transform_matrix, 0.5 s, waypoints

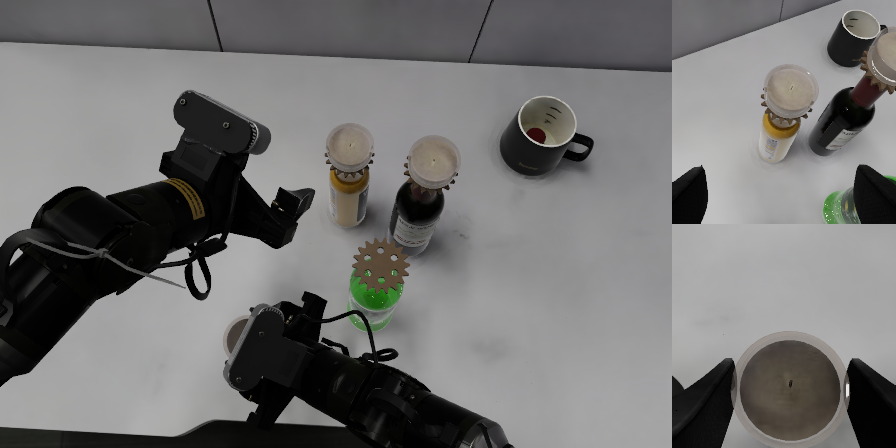R 204 104 166, 33 69 -65, 93 -35 10, 56. L 344 83 296, 56 -44 -71, -51 -85 12, 78. Camera 96 -1 865, 34 2 -94, 7 -100 0
right matrix: 0.155 0.932 0.329 0.204 0.637 -0.348 0.688 0.104 0.755 0.103 -0.647 0.166; gripper: 0.056
left matrix: 0.655 -0.511 0.557 0.344 -0.291 -0.851 -0.438 0.083 0.697 0.125 -0.706 0.296; gripper: 0.078

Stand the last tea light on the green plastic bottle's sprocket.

right matrix: 0.308 0.855 0.419 0.203 0.585 -0.517 0.625 -0.022 0.750 0.053 -0.659 0.271; gripper: 0.016
left matrix: 0.669 -0.173 0.723 0.278 -0.044 -0.980 -0.194 0.243 0.742 0.098 -0.663 0.268
